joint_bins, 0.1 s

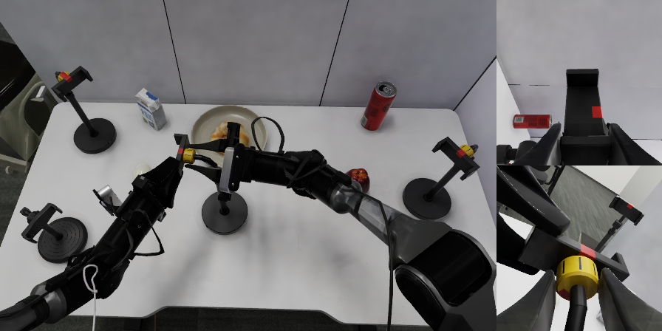R joints 35 112 -77 -73 -42 25, 349 115 263, 23 96 -16, 84 -11 53, 28. L joints -26 70 -20 -1 -47 -88, 318 151 266, 90 -44 1, -1 0 100, 30. Camera -9 -4 846, 51 2 -86, 4 -100 -1

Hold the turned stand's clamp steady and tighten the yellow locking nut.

125 130 122 114 122 168 45 128 128 128 128 128 128 48
